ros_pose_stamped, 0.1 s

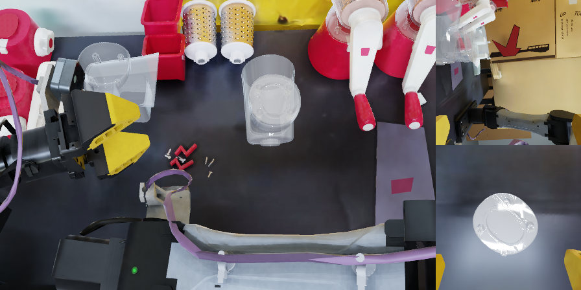R 77 70 66, 22 3 -97, 5 -100 -2, 92. L 205 103 228, 29 -96 -1, -7 -3 100, 92. Camera -14 4 726, 37 0 -93, 1 -100 0
right_pose: {position: {x: 0.0769, y: 0.0696, z: 0.0658}, orientation: {x: -0.993, y: -0.022, z: -0.113, w: 0.011}}
right_gripper: {position: 0.0924}
left_pose: {position: {x: 0.2049, y: 0.1029, z: 0.2282}, orientation: {x: 0.706, y: 0.081, z: 0.130, w: 0.691}}
left_gripper: {position: 0.0918}

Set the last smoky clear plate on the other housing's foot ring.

right_pose: {position: {x: 0.0801, y: 0.0661, z: 0.0551}, orientation: {x: -0.991, y: -0.019, z: -0.130, w: 0.001}}
right_gripper: {position: 0.0930}
left_pose: {position: {x: 0.2049, y: 0.1029, z: 0.2284}, orientation: {x: 0.706, y: 0.080, z: 0.130, w: 0.691}}
left_gripper: {position: 0.0928}
